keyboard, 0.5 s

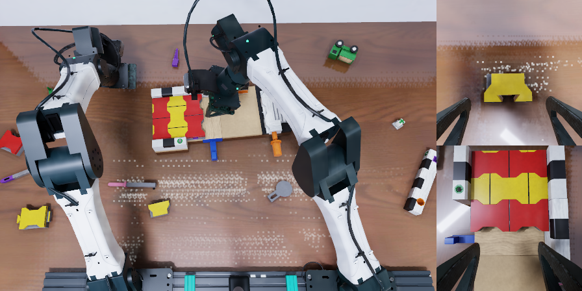R -40 687 373, -50 87 -5, -10 0 100, 63. L -305 762 505, 2 87 50, 100 1 -5, 84. Camera 794, -2 93 35, 100 2 0

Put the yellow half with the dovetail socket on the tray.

R> x1 L> f11 w7
